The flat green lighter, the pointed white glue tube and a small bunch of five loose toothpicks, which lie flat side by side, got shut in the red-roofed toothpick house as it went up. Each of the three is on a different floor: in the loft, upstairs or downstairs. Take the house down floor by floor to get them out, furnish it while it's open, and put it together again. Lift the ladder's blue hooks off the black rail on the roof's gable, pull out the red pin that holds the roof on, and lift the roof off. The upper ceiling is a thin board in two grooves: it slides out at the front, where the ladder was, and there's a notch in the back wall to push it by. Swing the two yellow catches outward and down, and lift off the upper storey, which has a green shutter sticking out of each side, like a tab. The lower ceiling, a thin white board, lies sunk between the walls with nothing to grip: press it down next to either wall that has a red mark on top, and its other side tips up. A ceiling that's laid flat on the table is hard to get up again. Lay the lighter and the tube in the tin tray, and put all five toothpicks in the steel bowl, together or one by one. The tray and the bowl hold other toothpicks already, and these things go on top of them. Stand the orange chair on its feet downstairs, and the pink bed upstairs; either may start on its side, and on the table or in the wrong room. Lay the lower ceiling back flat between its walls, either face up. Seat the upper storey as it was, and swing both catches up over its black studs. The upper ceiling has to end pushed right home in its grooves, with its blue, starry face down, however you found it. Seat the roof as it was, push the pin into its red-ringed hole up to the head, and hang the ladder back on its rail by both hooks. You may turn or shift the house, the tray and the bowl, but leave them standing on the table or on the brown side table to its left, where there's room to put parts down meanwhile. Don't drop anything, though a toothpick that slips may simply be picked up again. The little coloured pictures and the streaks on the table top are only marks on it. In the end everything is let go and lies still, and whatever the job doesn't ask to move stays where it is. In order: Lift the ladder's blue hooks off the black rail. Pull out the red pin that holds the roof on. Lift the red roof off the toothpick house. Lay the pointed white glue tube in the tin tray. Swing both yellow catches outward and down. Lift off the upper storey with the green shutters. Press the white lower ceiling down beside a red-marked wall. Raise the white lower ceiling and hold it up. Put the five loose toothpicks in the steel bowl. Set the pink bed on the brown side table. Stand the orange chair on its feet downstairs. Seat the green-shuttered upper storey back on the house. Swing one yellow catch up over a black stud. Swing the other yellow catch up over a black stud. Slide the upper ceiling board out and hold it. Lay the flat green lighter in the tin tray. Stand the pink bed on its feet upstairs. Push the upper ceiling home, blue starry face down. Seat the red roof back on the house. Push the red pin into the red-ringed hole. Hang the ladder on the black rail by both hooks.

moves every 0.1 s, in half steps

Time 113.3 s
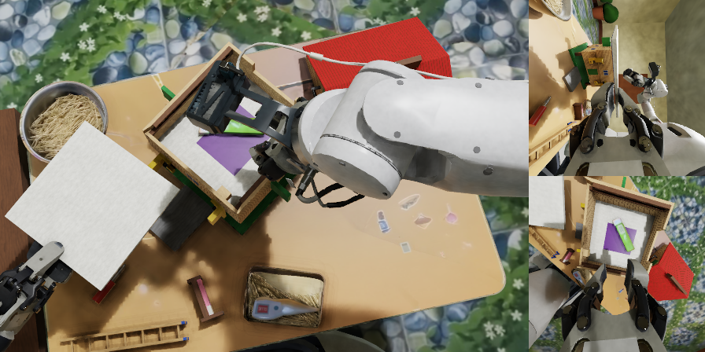C576 R498691309461589524544495589033e598631281 L435697281556500583500400500005e378629195

R475528539491462477505 L441482533502488500495
R475528539493464477500 L482492512
R475528535493466477500
R475526535491466477500
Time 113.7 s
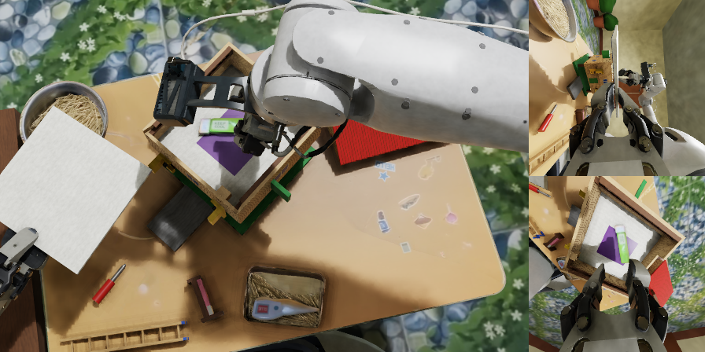C576 R492696315472596509516496599037e583629287 L430696283553500585500400499005e378628193

R479524534493468479500
R479522534494470481500
R489512521495486489500
R497504510e482488502
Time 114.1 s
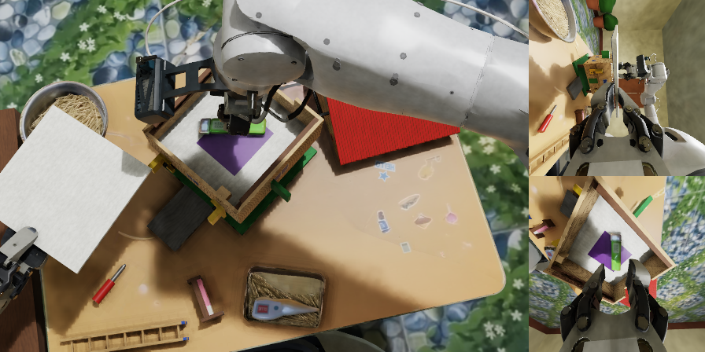C576 R489700320481598501500498600037e570628289 L430696283553499585500400499005e378628193

R504502503e498490502
hold
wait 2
R502504500
R500510500
